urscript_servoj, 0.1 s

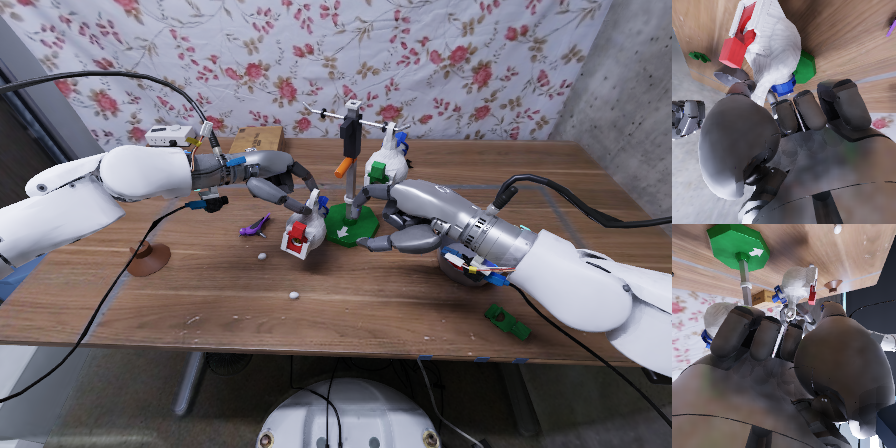R joints -63 -62 -26 -126 -19 7 -7, 425 -8 197, 14 74 -66, -91 -17 -38, 34, tips -42 -139 236, -40 -182 236, -13 -138 139, 5 -143 129, 24 -148 124. L joints 33 58 37 -101 -1 -9 -24, 519 81 157, -26 -61 -75, 97 -20 -17, 20, tips -55 153 223, -54 183 224, -25 148 130, -6 152 122, 13 163 111. Camera 111 24 538, 69 1 -73, 0 -100 -1
servoj([-1.1000, -1.0841, -0.4586, -2.2011, -0.3282, 0.1273, -0.1235]) # right
rq_move(163) # right
set_thumb([-0.042, -0.139, 0.236]) # right
set_index([-0.040, -0.182, 0.236]) # right
set_middle([-0.013, -0.138, 0.139]) # right
set_ring([0.005, -0.143, 0.129]) # right
set_little([0.024, -0.148, 0.124]) # right
servoj([0.5842, 1.0060, 0.6461, -1.7606, -0.0148, -0.1601, -0.4272]) # left
rq_move(200) # left
set_thumb([-0.055, 0.153, 0.223]) # left
set_index([-0.054, 0.183, 0.224]) # left
set_middle([-0.025, 0.148, 0.130]) # left
set_ring([-0.006, 0.152, 0.122]) # left
set_little([0.013, 0.163, 0.111]) # left

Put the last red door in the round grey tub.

servoj([-0.8922, -1.0501, -0.5570, -2.2003, -0.5616, 0.1804, 0.0184]) # right
rq_move(155) # right
rq_move(255) # left
set_index([-0.054, 0.182, 0.224]) # left
